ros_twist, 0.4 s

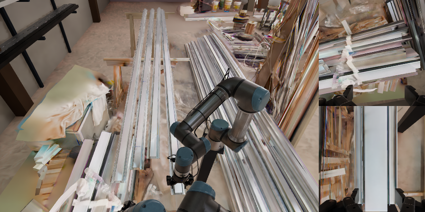R 188 111 925, 1 0 -100, -96 -29 -1, 66. L 369 434 1175, 48 -1 -88, 2 100 -1, 88. Camera 167 571 1920, 21 -72 -67, -96 -29 1

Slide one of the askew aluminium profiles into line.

right_twist: {linear: {x: 0.001, y: 0.001, z: -0.015}, angular: {x: 0.00, y: 0.00, z: 0.00}}
right_gripper: {position: 0.025}
left_twist: {linear: {x: 0.000, y: 0.000, z: 0.000}, angular: {x: 0.00, y: 0.00, z: 0.00}}
left_gripper: {position: 0.088}
